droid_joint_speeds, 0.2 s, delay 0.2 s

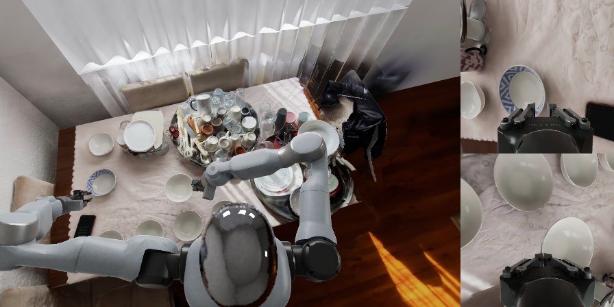R joints -158 -83 97 100 -1 -13 -39, 348 199 119, 8 48 -88, 16 86 48, 2. L joints 77 24 27 -82 -17 -25 2, 332 701 110, 46 0 -89, -89 0 -46, 22. Camera -45 6 1266, 46 1 -89, -1 -100 -2

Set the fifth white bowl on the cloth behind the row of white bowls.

[-0.20, -0.06, -0.16, -0.16, -0.12, 0.01, 0.14, 1.00, 0.00, 0.00, 0.00, 0.00, 0.00, 0.00, 0.00, 0.77]
